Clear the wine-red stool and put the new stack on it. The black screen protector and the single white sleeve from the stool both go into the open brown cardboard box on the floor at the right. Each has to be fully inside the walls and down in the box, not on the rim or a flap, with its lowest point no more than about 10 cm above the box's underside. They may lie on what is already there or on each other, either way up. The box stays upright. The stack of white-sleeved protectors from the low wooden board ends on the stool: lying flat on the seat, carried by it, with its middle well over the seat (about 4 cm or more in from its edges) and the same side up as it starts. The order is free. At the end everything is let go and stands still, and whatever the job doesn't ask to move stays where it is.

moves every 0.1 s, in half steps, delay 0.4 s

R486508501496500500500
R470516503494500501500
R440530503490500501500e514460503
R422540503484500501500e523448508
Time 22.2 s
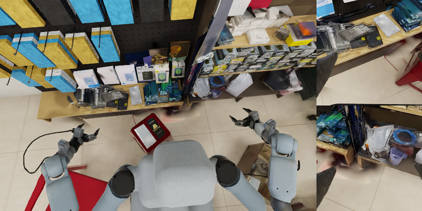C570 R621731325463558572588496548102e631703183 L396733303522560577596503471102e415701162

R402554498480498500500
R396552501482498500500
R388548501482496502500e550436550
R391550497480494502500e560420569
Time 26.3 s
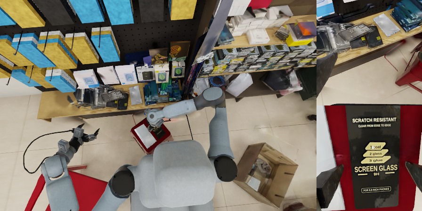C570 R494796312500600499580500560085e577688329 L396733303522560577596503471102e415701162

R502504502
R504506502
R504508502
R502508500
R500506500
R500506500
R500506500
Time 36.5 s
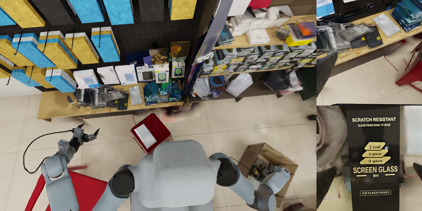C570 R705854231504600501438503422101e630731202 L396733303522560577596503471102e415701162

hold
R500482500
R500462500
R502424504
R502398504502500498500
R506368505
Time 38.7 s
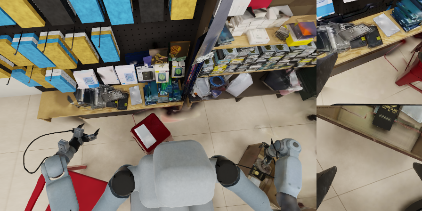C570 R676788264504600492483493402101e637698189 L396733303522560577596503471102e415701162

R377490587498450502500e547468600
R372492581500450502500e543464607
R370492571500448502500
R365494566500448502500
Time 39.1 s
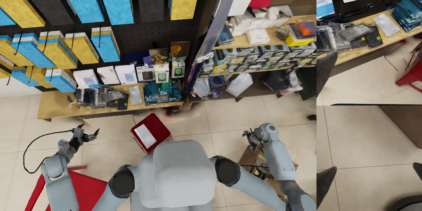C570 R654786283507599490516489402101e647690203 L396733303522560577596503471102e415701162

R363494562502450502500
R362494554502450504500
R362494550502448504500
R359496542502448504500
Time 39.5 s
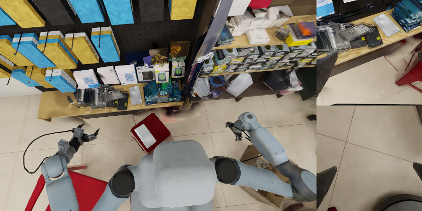C570 R628785300509599493548489413101e655685225 L396733303522560577596503471102e415701162

R354498534502448504500
R353500522502450504500
R355500514502450506500
R352500508502450506500
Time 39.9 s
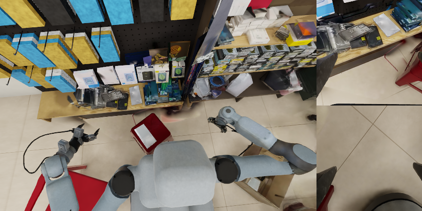C570 R601784311508600498576492435101e656682253 L396733303522560577596503471102e415701162

R352500504502452506500
R351502496501454506500
R355502494500454504500
R354500486502456504500e388524602
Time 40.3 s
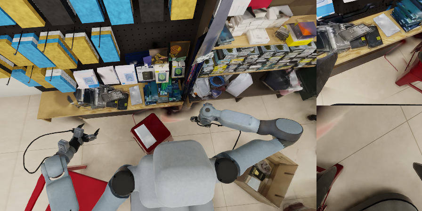C570 R572784316505600502594496465101e646679283 L396733303522560577596503471102e415701162

R354500478502456506500e381526588
R355500468501458506500
R357498468502458504500
R358498462502460504500
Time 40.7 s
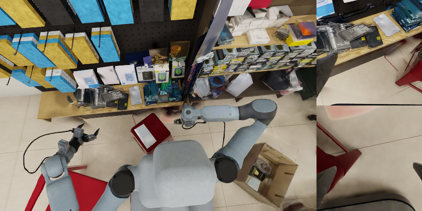C570 R542784315501600504600499498101e626679308 L396733303522560577596503471102e415701162

R360498458502460502500
R362494453504462500500
R361492449504464500500
R382510456504470500500
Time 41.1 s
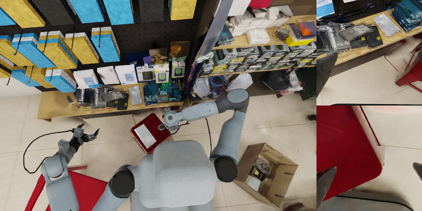C570 R513784308496600504596502528101e600683323 L396733303522560577596503471102e415701162

R403528464504474500500
R446540480502486500500e447562490
R477544488
R496526498
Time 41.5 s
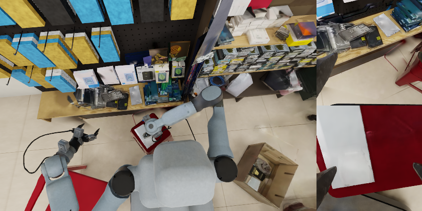C570 R486784298495600506585501552101e571686329 L396733303522560577596503471102e415701162

R500510498
hold
hold
hold
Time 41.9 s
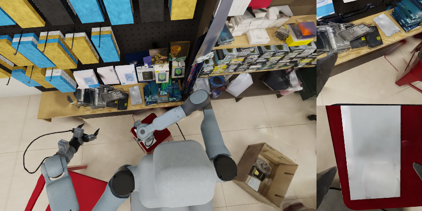C570 R476791294494600507580501559101e559695327 L396733303522560577596503471102e415701162

hold
R497508508
R495518514
R493524515
R493528515
R497526508
R500520504
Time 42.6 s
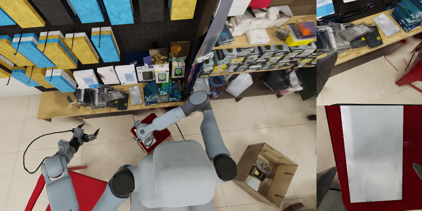C570 R475792295494600507580501560101e559698327 L396733303522560577596503471102e415701162

R502510500
R502506500
hold
hold
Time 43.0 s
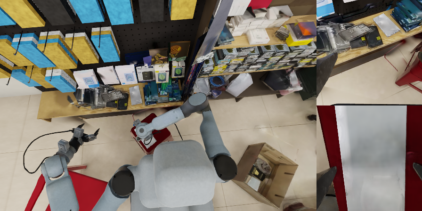C570 R473797297494600507580501559101e559702326 L396733303522560577596503471102e415701162

hold
hold
R500502500
R500506500
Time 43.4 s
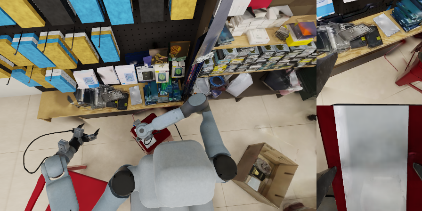C570 R474798297494600506580501559101e559703326 L396733303522560577596503471102e415701162

R500506500
R500506500
R502508500
R502508498
R502508500
R500508500
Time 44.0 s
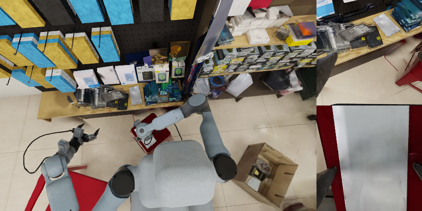C570 R474799297494600507580501559101e559704326 L396733303522560577596503471102e415701162

R500500500
hold
R500498500
hold
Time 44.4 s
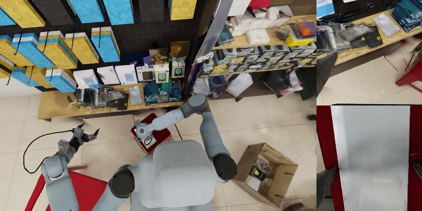C570 R474800297494600506580501559102e560704326 L396733303522560577596503471102e415701162

R500498500500500500493
R500496500500500500493
R500496500500500500485
R500496498500500500487
R498498498500500500482
R498500496500500500486
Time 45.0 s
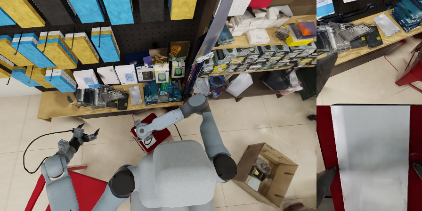C570 R474800297495600506580501559100e560704326 L396733303522560577596503471102e415701162

R499500494498500500489
R500500496498500500489e498492502
R500502496498500500489e498490502
hold
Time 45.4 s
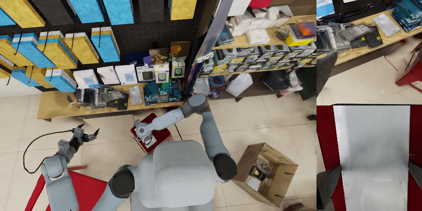C570 R474799298495600507581500559089e560704326 L396733303522560577596503471102e415701162

hold
hold
hold
R500482500
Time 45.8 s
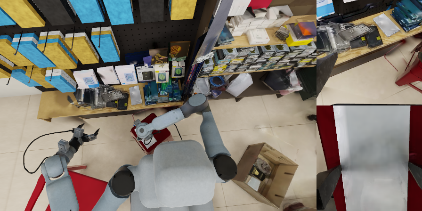C570 R474799297494600506581501559089e560704326 L396733303522560577596503471102e415701162

R500462500
R504426504e505430516
R513402507e514404519
R557424531502514504490
R598460544501530506490
R626488544498536504490
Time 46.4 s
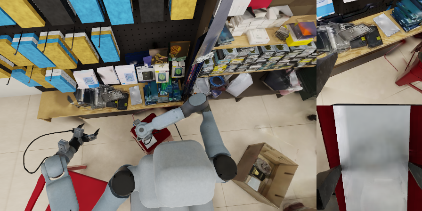C570 R474794297496600505581501559089e561701326 L396733303522560577596503471102e415701162

R625494536498534502490e637462484
R627498533498534500490e632456475
R632498539498536500490
R631498533498538500490
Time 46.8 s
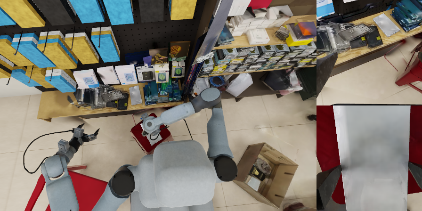C570 R488783303494600506588502547089e576690328 L396733303522560577596503471102e415701162

R631496527500540500490
R630494521500540500490
R632494519500542498490
R632496515500544498490
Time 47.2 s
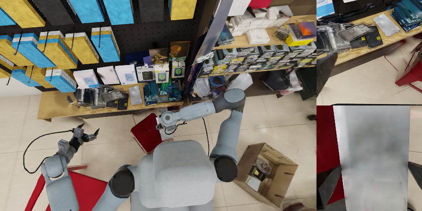C570 R514783311495600506597503522089e603684322 L396733303522560577596503471102e415701162

R633496511500546498490
R633496503500546498490
R632494497500548498490
R631496487500550498490
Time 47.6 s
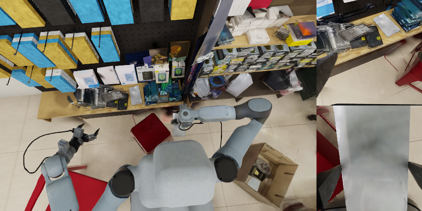C570 R541783316498600506600502492089e629682306 L396733303522560577596503471102e415701162

R631498483500550498490
R628498475498550498490
R628500473498550498490
R628502465500552500490
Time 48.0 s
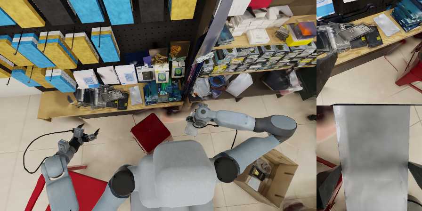C570 R569782317502600506591500459089e647681281 L396733303522560577596503471102e415701162

R629502461500552498490
R624504449498552498490
R620504446500552500490
R617504438500552500490
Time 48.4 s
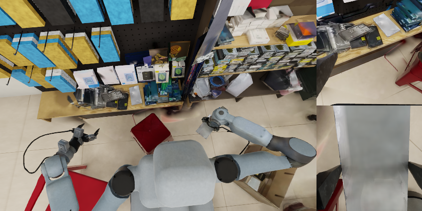C570 R595783311506600503571498430089e656682253 L396733303522560577596503471102e415701162

R615506432500552498490
R610506428500550498490
R608506423500550500490
R606506419502550500490
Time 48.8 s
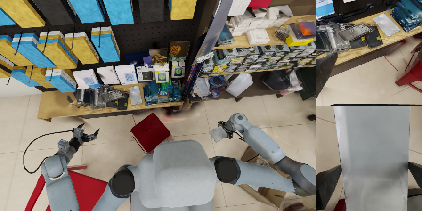C570 R620784300507600499542496409089e655683225 L396733303522560577596503471102e415701162

R605506415502550498490
R599506409502550498490e442522413
R596504406504550498490e439532417
R590504404506550498490
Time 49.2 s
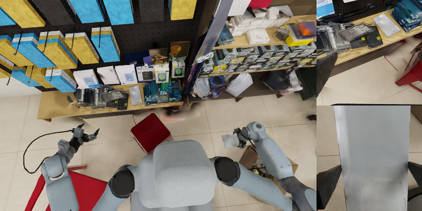C570 R642786285507600496507495400089e648683203 L396733303522560577596503471102e415701162

R588502402506548498490
R579500415508542495490
R570498426508538495490e448540456
R546498450506526498490e461548471
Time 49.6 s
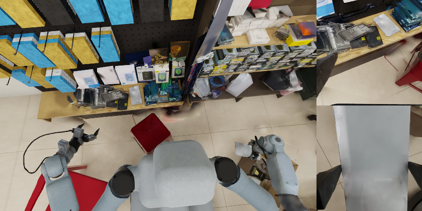C570 R662787265507600494473496404089e637686186 L396733303522560577596503471102e415701162

R530498473506518499490
R514498495504508500490
R506498499
R500500504
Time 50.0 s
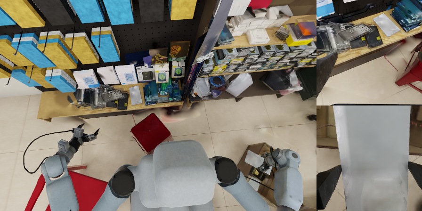C570 R677787248508600495447500415089e627690176 L396733303522560577596503471102e415701162

R500500504
R500500504
hold
hold
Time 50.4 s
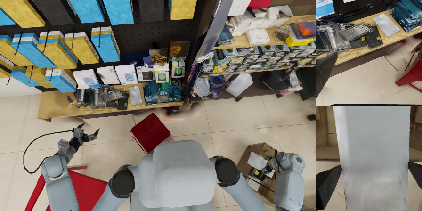C570 R679787245508600496443501418089e625693175 L396733303522560577596503471102e415701162

hold
R518500495
R533502485
R562506473500504498490
R583508465e511528515
R602522453500506500490e518540525
R610536451500510500490
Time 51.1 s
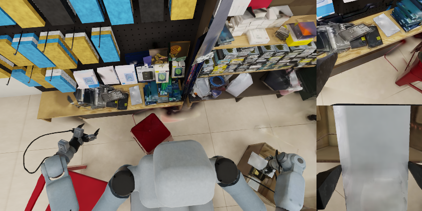C570 R681787244508600496443502418089e625694175 L396733303522560577596503471102e415701162

R579578461500508500490
R540614475
R507634485e497584530
R498636494e491594533
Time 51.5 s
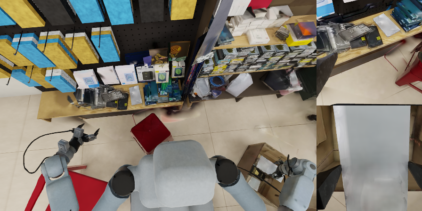C570 R698790237509600497440503420089e627698178 L396733303522560577596503471102e415701162

R488640505
R490638499
R492632495
R494624499e496568552
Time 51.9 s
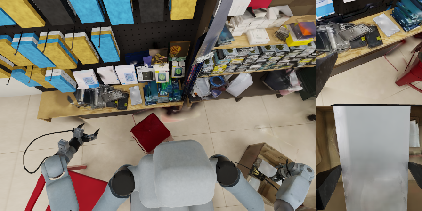C570 R707811232510599496439503421089e630709185 L396733303522560577596503471102e415701162

R494600499e496558547
R492580503
R496554496
R498536500
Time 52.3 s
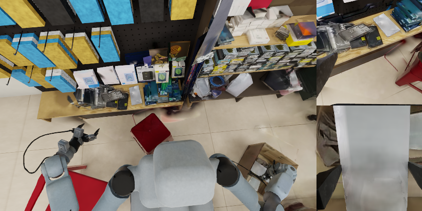C570 R706838232509599496439503421089e630722193 L396733303522560577596503471102e415701162

R502516502500500500514
R500506502500498500514
R502500502500498500511
hold
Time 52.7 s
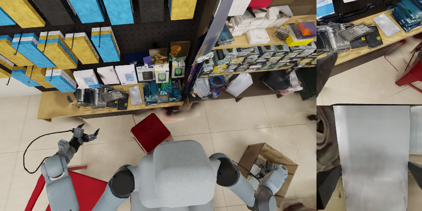C570 R705852231509600496438503422089e629730200 L396733303522560577596503471102e415701162

hold
hold
hold
hold
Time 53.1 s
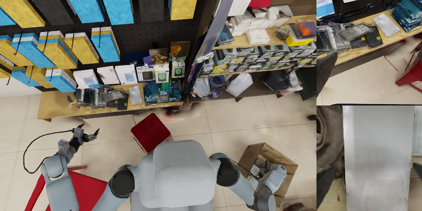C570 R705854231509600497438503422101e629731201 L396733303522560577596503471102e415701162

hold
R500484500 L505508512498500498500
R500468500 L512518521
R502434502 L523534540496498494500e465470519
R502410502 L532546551491496493500e450460530
R504384502 L545562560487498493500
R504368504 L548564568489496493500
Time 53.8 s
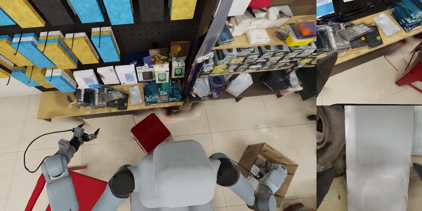C570 R705852232508600496439502421101e629730200 L396734304522560577596502471102e413700164

R506362503 L552564574489496493500e428476572
R508360505e491456461 L555564576489494493500e425462585
R506362503e491460467 L554572572486494495500
R506366505 L552574572486492495500
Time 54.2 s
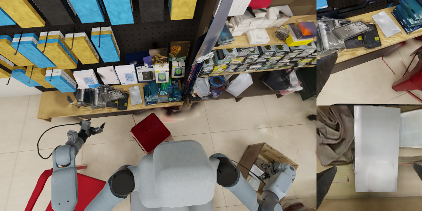C570 R705833232508600496438502422101e629722192 L402744316521563575597497475102e403696171

R506388503500498498500 L553570578486492497500
R506408501 L553572580486490497500e440452652
R504442500 L553574580486490499500e452444671
R504464502e505470492 L552582574482488504500
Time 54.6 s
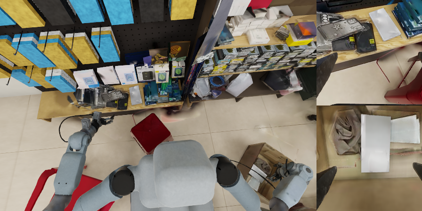C570 R706807233508600496438502421101e628713184 L412756332520568571598491481102e389691190

R500484500e503474494 L550580572482488505500
R502492498 L550574574483488507500
L546572572483484509500
L548570572485484509500
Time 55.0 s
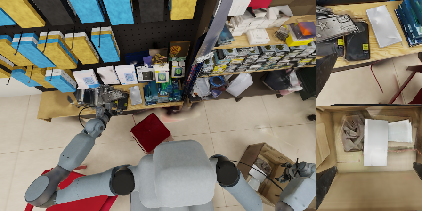C570 R706791233508600497439502421101e628707182 L423769349516574566599487491102e379684221

L546566570487482509500
L542564571489478511500
L538566567491478511500
L533572563493478509500e584530613
